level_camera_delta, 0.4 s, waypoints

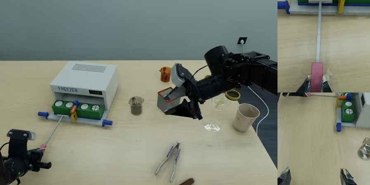R 90 403 416, -83 56 5, 6 0 100, 61. L -328 564 360, 14 54 83, 99 -1 -16, 14. Camera 605, 0 65 76, 100 0 0

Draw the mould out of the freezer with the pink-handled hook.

R500500500500500500502 L501451501501500501486
